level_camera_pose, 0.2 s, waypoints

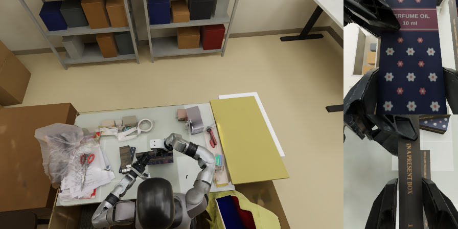R -96 962 371, -57 82 -8, -12 1 99, 23. L -147 985 363, 57 1 82, 1 100 -2, 61. Camera 1124, -1 84 54, 100 2 0
R476741343443582492488501599023 L463746341557501582501600498061

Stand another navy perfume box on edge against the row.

R476741343444582493488500599011 L463746341557501582501600498075
